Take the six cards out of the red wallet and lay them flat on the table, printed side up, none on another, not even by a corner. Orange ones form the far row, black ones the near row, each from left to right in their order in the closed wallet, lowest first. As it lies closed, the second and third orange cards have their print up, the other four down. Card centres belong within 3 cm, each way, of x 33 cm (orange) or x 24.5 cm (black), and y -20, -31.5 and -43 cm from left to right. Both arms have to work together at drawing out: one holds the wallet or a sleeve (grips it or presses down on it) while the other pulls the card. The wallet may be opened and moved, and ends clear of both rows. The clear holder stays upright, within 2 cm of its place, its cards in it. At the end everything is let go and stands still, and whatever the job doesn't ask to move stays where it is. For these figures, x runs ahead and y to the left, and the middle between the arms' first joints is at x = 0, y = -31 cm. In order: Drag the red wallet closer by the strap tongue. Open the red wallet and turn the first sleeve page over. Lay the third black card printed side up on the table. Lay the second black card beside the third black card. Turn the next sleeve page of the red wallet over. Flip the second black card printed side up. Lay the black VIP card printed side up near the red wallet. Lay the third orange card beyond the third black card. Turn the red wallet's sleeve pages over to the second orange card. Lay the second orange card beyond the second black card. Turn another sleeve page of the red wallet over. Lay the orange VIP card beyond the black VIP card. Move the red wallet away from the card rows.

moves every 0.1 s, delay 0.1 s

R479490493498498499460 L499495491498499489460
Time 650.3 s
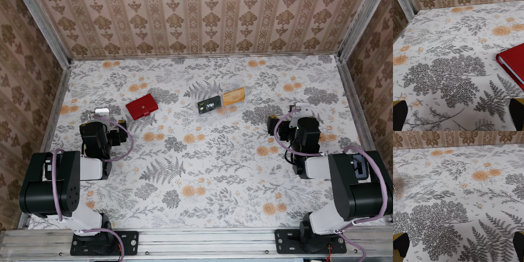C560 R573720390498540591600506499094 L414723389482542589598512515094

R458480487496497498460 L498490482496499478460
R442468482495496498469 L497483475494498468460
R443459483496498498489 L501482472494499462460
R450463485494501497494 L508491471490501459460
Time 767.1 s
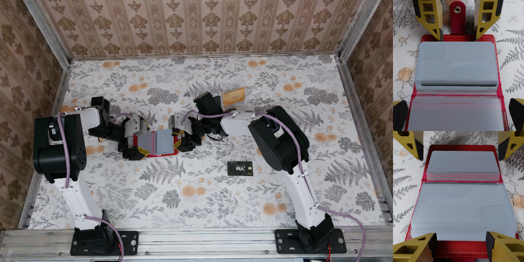C560 R473735376417556493492501600045 L452731375578562507510498400094

R507501500 L508503500501500489500
R509502500 L509504500501500487500
R508502499 L508502502503500487500
R506502498 L507500503504500487500
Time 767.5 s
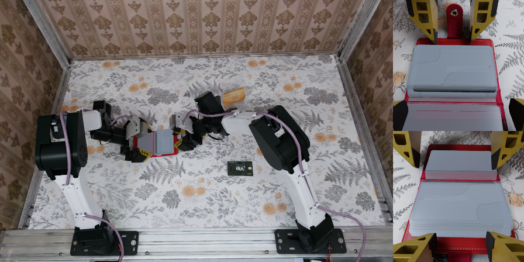C560 R474735377417556493492500600045 L455734374583555506509496401094

R505502496 L504498504504500490500
R504502496 L502496504503500493500
R504502496 L501496503503500496500
R504502496 L500496503503500497500
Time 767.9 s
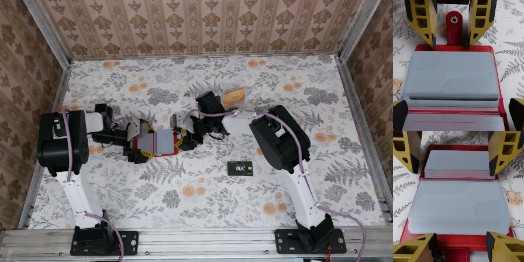C560 R474735378417555493492500600045 L456734374587549506509496401094

R504502496 L499497502503500498500
R504502496 L499497502
R504501497 L499497501
R503500498 L499497501
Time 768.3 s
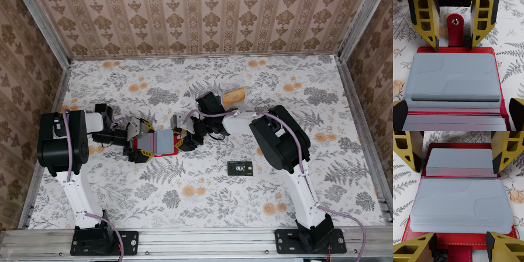C560 R475736377417556493492501600045 L457734375587548507509497400094

R502499499 L499497501
R501497500 L499497501
R501497501 L499497502
R501497501 L498497502
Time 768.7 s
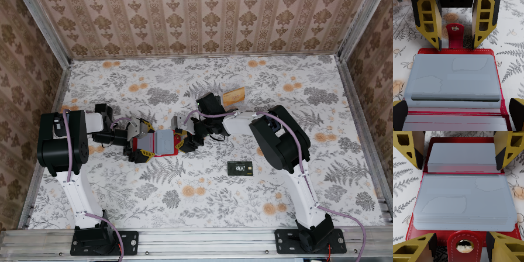C560 R475736376418556492492502600045 L457734374587548507509497400094

R501497500 L498497501
R501497501 L499497501
R501497501 L499497501
R501497501 L499497501
R501497500 L499497501
R501497501501501500491 L499497501
R501497500501501500491 L499497501
R501497500501501500482 L499497501
R500496500501501500482 L499497501
R498494501502501500482 L499497501
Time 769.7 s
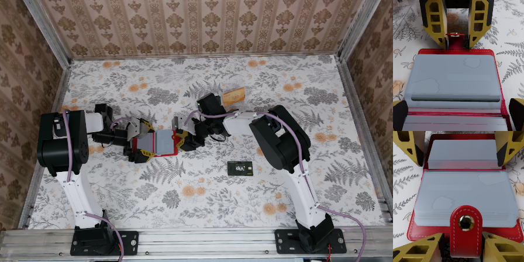C560 R476737376418557492492503600027 L457734375587548507509497400094

R498493502502501501485 L498497501
R498493502502501501485 L498497501
R498493502502501501491 L499497501
R498493502502501501491 L499497501
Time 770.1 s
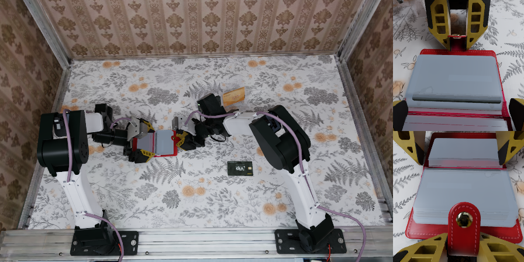C560 R476737376418557492492503600022 L457734375588548507509497400094

R498493502502501501491 L499497501
R498493502 L499497501
R498493502 L499497501
R498493502 L499497501
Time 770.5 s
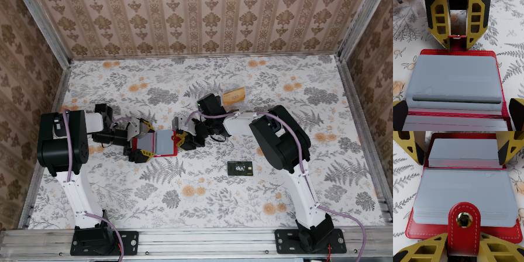C560 R476737376418556492492503600022 L457734375588548507509497400094

R498493503 L499498501
R498494503 L499498501
R498494503 L499499501
R498494503 L498499501
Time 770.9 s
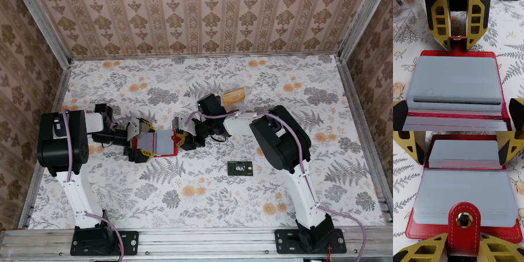C560 R476737376418556492492502600022 L457734375588547507509498400094

R498494504 L498499501
R499494504 L498499501
R499494504
R498494503
R498494503
R498495503
R499495504
R498495504
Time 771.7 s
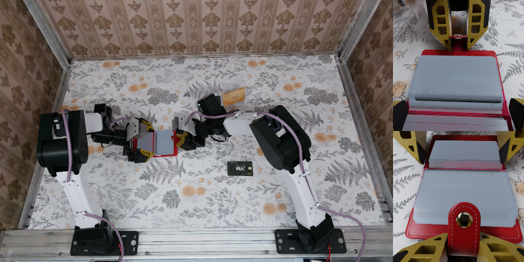C560 R476737376418556492492502600022 L456734375588547507509499400094

R498495503 L503501501500502500500
R498495503 L505502501499505500500
R498495503 L507502502499504500500
R499495504 L508502501498503500500
R499495504 L508501497498502500500
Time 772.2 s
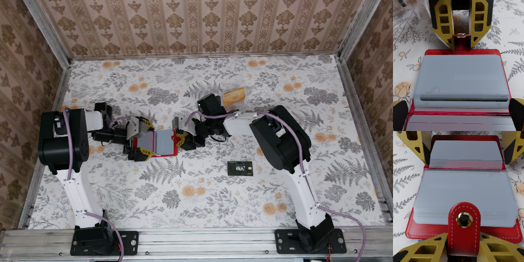C560 R476737376418556492492502600022 L456734376588547507507500400094

R499495504 L507501497
R498495503 L506501497
R498495503 L505501498
R498495503 L505501498
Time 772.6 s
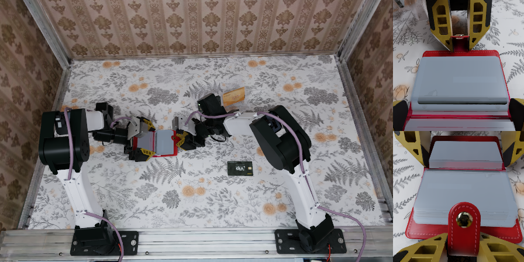C560 R476737376418556492492502600022 L457734376588547506507500400094

R499496503 L505501498
R499496503 L505501498
R499497503 L505501498
R499497503 L504501498
R499497503 L502501499
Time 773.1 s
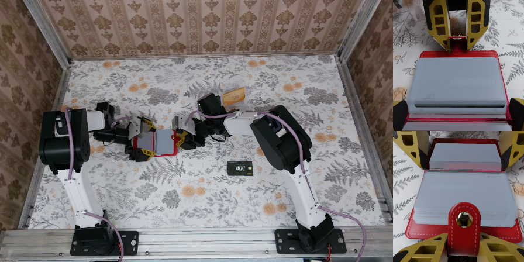C560 R476736376418556493493502600022 L458734376588547505506500400094

R499497503
R499497502
R499497502
R499497502
R499497502
R499497502
R499497502
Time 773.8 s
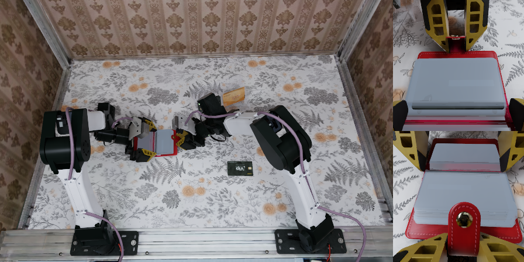C560 R476736376418556493493502600022 L458734375588547504505500400094

R498498502
R499498502
R499498502 L502500501
R499498502 L503501501499501500500
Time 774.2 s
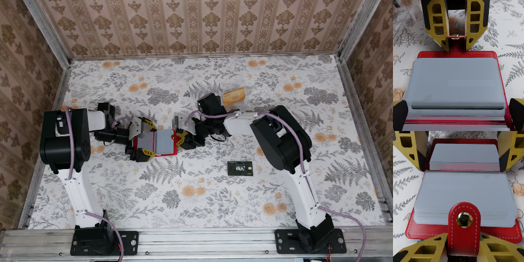C560 R476736376418557493493502600022 L458734375588547504506499400094

R498498502 L503501501
R498498502
R499498502
R499498502
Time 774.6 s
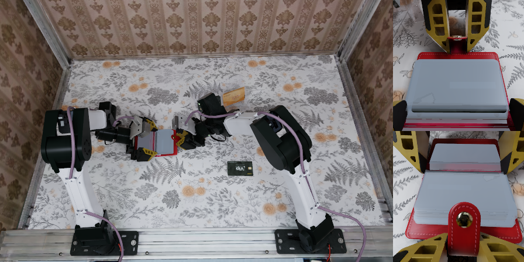C560 R476736376418557493493502600022 L459735376588547503505498400094

R499498502
R498498502
R498498502
R499498502
R499498502
R499498502
R498498501
R498498501
R498498501
R499498502
R499498502 L500500500500500500492
R499498502 L500500500500500500492
R499498502 L500500500500500500484
R499498501 L500500500501500500488
R499498501 L500500500500500500491
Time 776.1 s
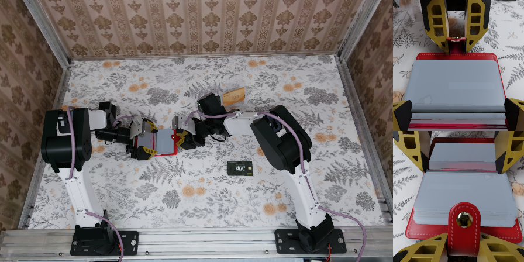C560 R476736376418557494493502600022 L459734376588547503505498400084

R498498500 L500500500500500500492
R498498500 L500500500500500500492
R498498500
R499498501
R499498501
R499498501
R498498500
R498498500
R499498501
R499498501
R499498501
R498498500
R499498501
R499498501
R499498501
R498498500
R498498500 L496500500
R499498501 L492499499
R499498501 L488499499
R499498501 L486499498
R499498500 L483499498
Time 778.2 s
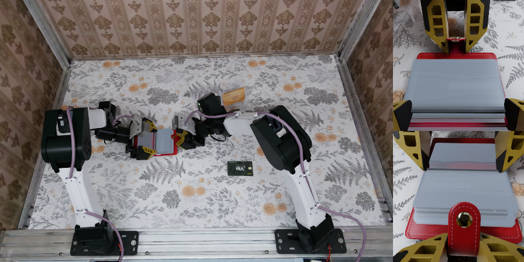C560 R476736377418557494493502600022 L458734376588547503504498400084

R499498500 L483500498
L481499497
L478499497
L474499497
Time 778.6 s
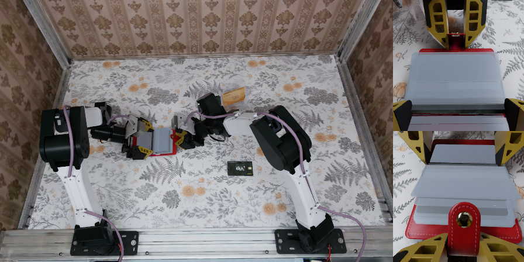C560 R475736377417556494493501600022 L455733376589546502504498400084

L474499497
L482500495
L483500494
L484500495
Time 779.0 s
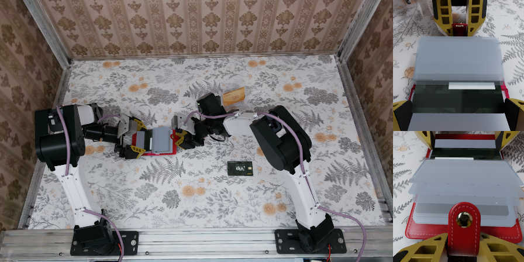C560 R475736377417556494493501600022 L449732376589545504505498400084

L482500495
L485501495
L487500495
L487500495
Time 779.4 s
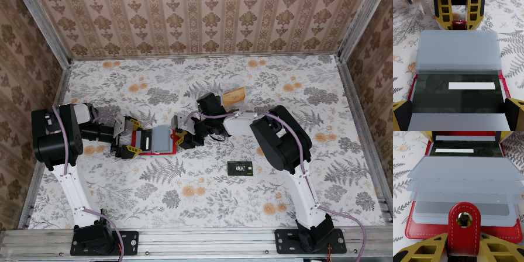C560 R475736377417556494493501600022 L446731376589545504505499400084

L486499495
L484499495
L486499495
R501502499 L489500495
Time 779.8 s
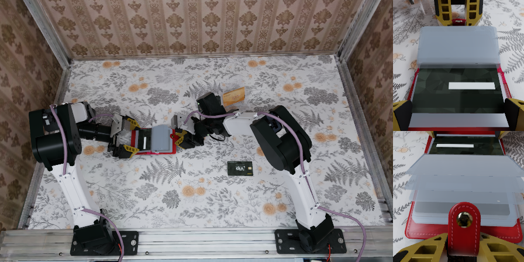C560 R475735377417556494493500600022 L444731376589545504505499400084

R501503499 L492501494
R502503499 L493501495
R502503499 L493501495
R501503500 L493502495
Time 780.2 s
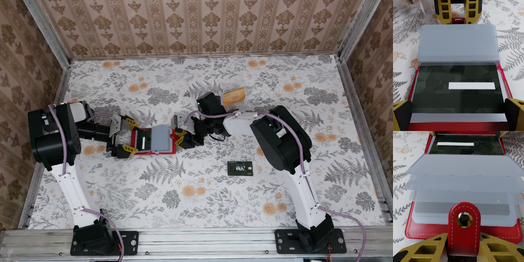C560 R475735377417555493492500600022 L443730376589545503504499400084

R501503500 L493502496
R501503500 L493502496
R501503500 L493502496
R501503500 L493501496
R501503500 L493501496
R501503500 L494501496
R501503500 L496501497
R501502501 L496502497
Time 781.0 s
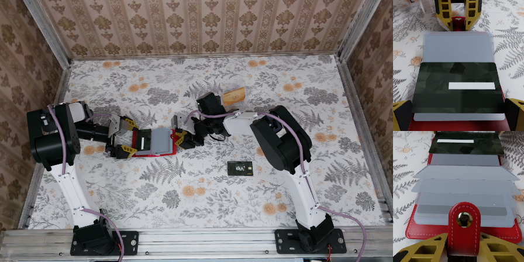C560 R475735376417556493492501600022 L442730376589545503505498400084

R501502501 L496502497
R501502501 L496502497
R501502501 L496502497
R501502501 L496502498
R501502501 L496502498
R500502501 L497502498
R500502501 L497502498
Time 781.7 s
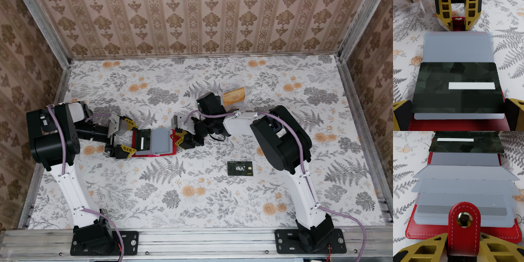C560 R475735376417556493492501600022 L442730376589545503505498400084

R501502501 L498502497
R500502501 L498502497
R500502501500500499525 L491490493499496508504
R501502501500500499525 L485478488498491514500
R500502501500500499517 L485477488499491514500
R500502500 L481472491500487517500
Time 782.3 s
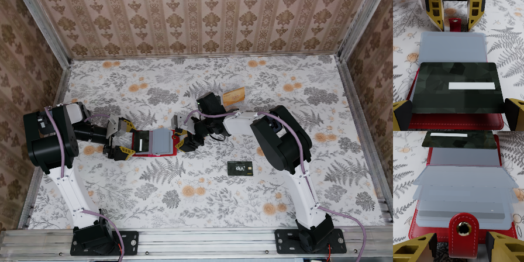C560 R475735376417556493492502600045 L440727373587549505508496400084

R500501500 L479478490498484518500
R500497500500502498500 L477485485495479519500
R499493500501503497500 L475486486495476520500
R497491501501504496500 L475489489495476519500
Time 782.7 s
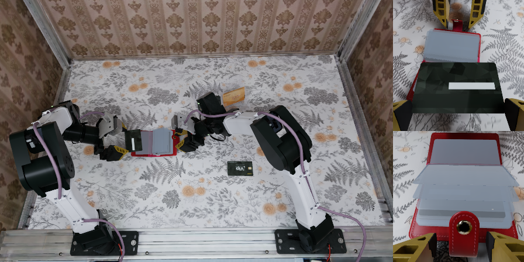C560 R476735376418557493493502600045 L436718368577562515522496403084

R495489500501504496500 L476492492496477517500
R495490500500504496500 L478495495496480514500
R495493499500503497500 L483499498498485511500
R494495498500502498500 L484499500499487510500
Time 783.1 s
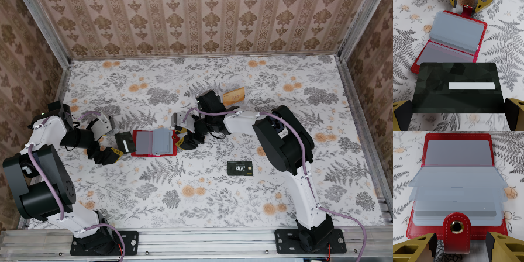C560 R476733378419559496496501600045 L431714364565572524540494409084

R493497498500501498500 L485499499500488509500
R493496498 L485497499501488510500
R492496498500501498500 L485495500502489510500
R493499497 L486495500503489510500
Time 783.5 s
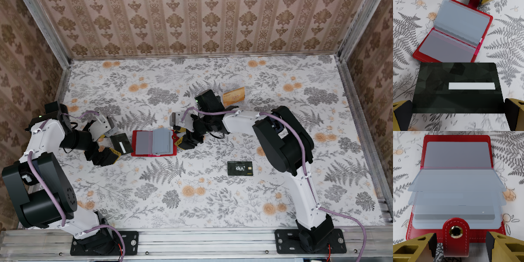C560 R475733378420560497496500600045 L429714362559576526548492413084

R493499497499501497500 L486496499502489509500
R493500497 L488498500503491508500
R494500498 L489499503503493506500
R495502497 L491501504503495505500
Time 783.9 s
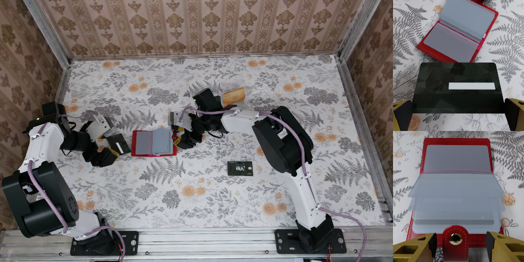C560 R474732378421561497496500600045 L427712361554579529554494416084

R496503496 L492501504504496505500
R496503497 L492501505504496505500
R496503497 L492500505504497505500
R496503497 L492500505504497505500
R496503497 L493500505504497505500
R496503497 L493500505504497505500
R496503497 L493500505505497505500
R496503497 L493500505505497504500
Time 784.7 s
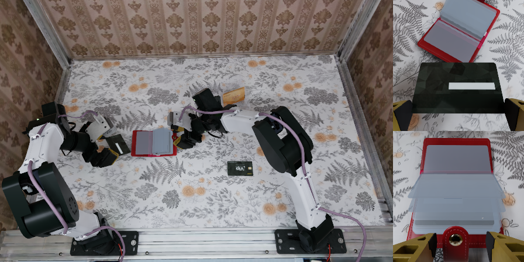C560 R474732378421561497496500600045 L427713361553580528555493417084

R496503497 L493500505505497504500
R496503497 L493499505505497504500
R497502498 L493499505505497504500
R499502500 L494499505505497504500
R500502501 L494499505505497504500
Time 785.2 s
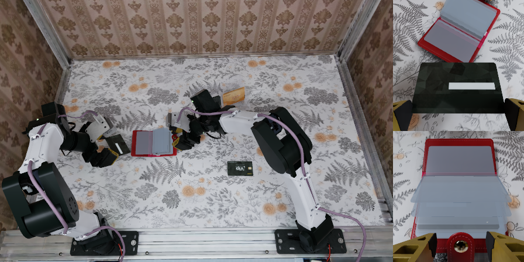C560 R473732377421562497497501600045 L427713361553580529555493417084

R500502501 L494499505505497504500
R500502501 L494499505505497504500
L494499505505497504500
R500502501 L494499506504498504500
R500503500 L494499506504498504500
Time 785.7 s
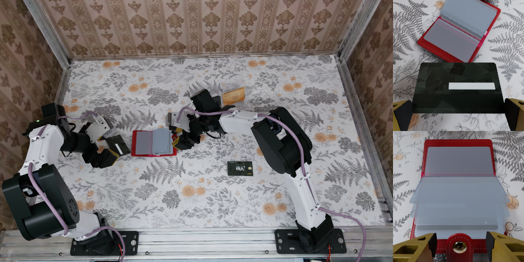C560 R473732377421562497497501600045 L427713360552580530556494418084

R501503500 L495500505502499503500
R501503500 L497500503
R501503500 L498500503
R501503500 L498499503
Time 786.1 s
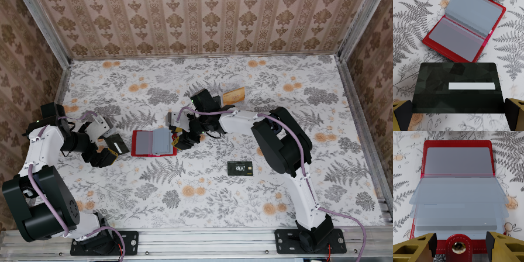C560 R473731377421562497497501600045 L426713361550581531557496418084

R501503500 L498499503
R501503500 L498499503
R501503500 L498499503
R501503500 L498499503
R501503500 L499499503
R501503500 L499499502
R501503500 L499499502
R501503500
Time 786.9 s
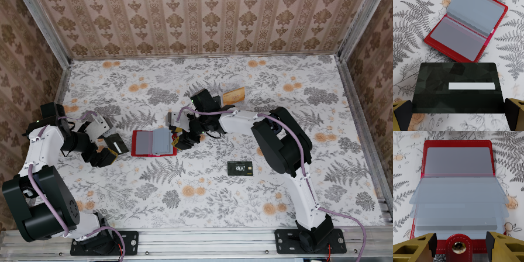C560 R473731377421562497497501600045 L425713361549581532557497418084

R500503499
R496504499499499501500
R493504498499499503500
R489505498499499504500
R486505497499499504500
R483504498500498505500
R481501499501498506500
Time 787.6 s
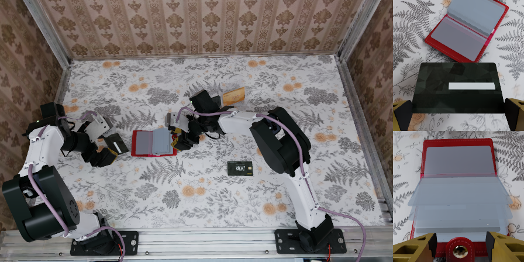C560 R472733376421562497498503600045 L425713362549581532557498418084

R484498501502498506500
R488497501502499505500
R489495501501499506500
R488493501501498508500
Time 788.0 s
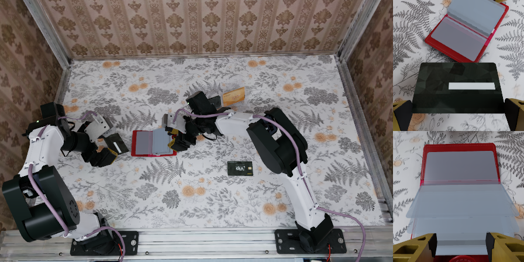C560 R469733376421561497498503600045 L425713362549581532557498418084

R485491500501498509500
R484490499501498510500
R483491498501498510500
R483493498501497509500
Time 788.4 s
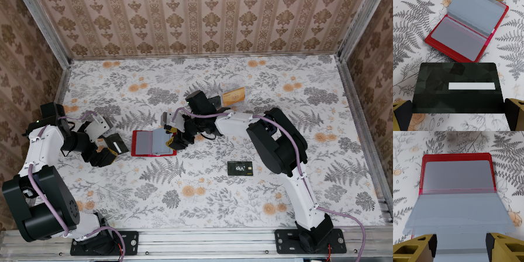C560 R467731377418557497498502600045 L425713362549581532557498418084

R484495497501497508500
R487498497501497507500
R489498498501498506500
R490499498501498505500
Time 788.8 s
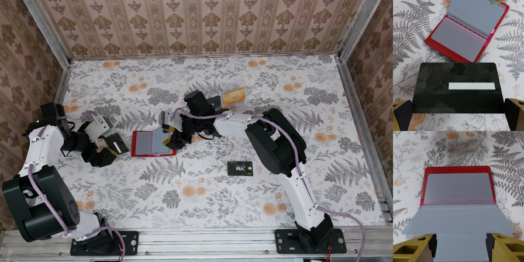C560 R465729377416554497498502600045 L425713362549581532557498418084

R492500498501498504500
R493501498501497504500
R493501498501497504500
R493501498501497504500
R493501498501497504500
R493501498501497504500
R493501498501497504500
